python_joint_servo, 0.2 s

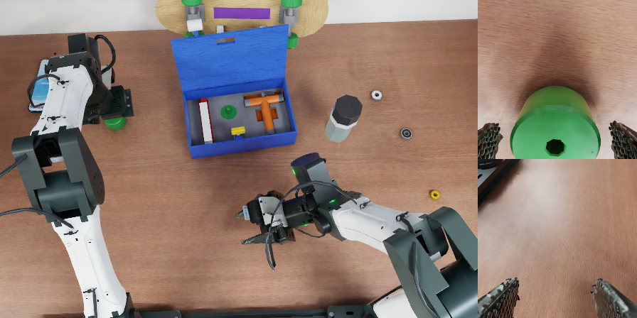R joints 26 94 31 5 -61 -55, 192 12 72, -15 89 -42, 98 18 2, 49. L joints 8 138 115 -60 -1 -1, 489 325 30, 13 2 -99, 15 -99 0, 75. Camera 23 20 891, 37 0 -93, -3 -100 -1
right.servo_j([0.457, 1.643, 0.546, 0.086, -1.062, -0.968])
right.gripper.move(0.049)
left.servo_j([0.141, 2.411, 1.999, -1.041, -0.011, -0.014])
left.gripper.move(0.075)

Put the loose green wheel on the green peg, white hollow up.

right.gripper.move(0.050)
left.gripper.move(0.071)
